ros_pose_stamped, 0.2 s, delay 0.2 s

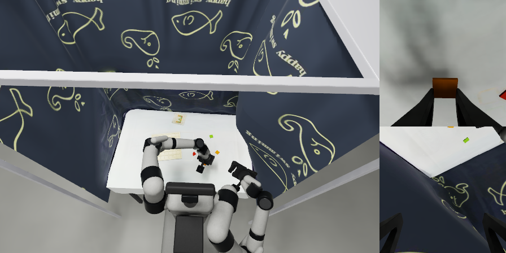R 195 -261 319, 75 -2 -66, 33 88 35, 89. L 325 -91 48, 4 -1 -100, 42 91 1, 24. Camera -189 -9 1337, 53 2 -85, 3 -100 -1
right_pose: {position: {x: 0.1953, y: -0.2610, z: 0.3188}, orientation: {x: 0.228, y: 0.881, z: 0.092, w: 0.404}}
right_gripper: {position: 0.0894}
left_pose: {position: {x: 0.3251, y: -0.0914, z: 0.0478}, orientation: {x: 0.213, y: 0.977, z: -0.002, w: 0.021}}
left_gripper: {position: 0.0236}

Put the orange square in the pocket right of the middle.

right_gripper: {position: 0.0892}
left_pose: {position: {x: 0.3587, y: -0.0336, z: 0.0517}, orientation: {x: 0.146, y: 0.988, z: -0.014, w: 0.050}}
left_gripper: {position: 0.0180}
